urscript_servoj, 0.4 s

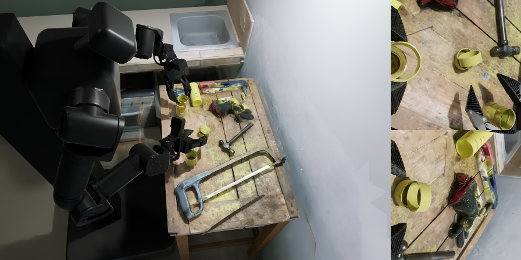R joints 25 -14 29 -126 22 29 20, 334 20 64, 63 58 -51, 74 -65 18, 63. L joints 19 48 -5 -150 -9 69 -59, 289 188 113, 23 -45 -86, -90 -45 0, 51. Camera 185 -662 1086, 11 57 -82, 98 -19 0
servoj([0.4345, -0.2528, 0.4975, -2.1946, 0.3869, 0.5064, 0.3513]) # right
rq_move(85) # right
servoj([0.3286, 0.8345, -0.0797, -2.6121, -0.1583, 1.1963, -1.0259]) # left
rq_move(119) # left

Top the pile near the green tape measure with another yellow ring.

servoj([0.4037, -0.2659, 0.5445, -2.1462, 0.3412, 0.4807, 0.2525]) # right
rq_move(84) # right
servoj([0.3276, 0.8345, -0.0799, -2.6111, -0.1578, 1.1970, -1.0278]) # left
rq_move(138) # left
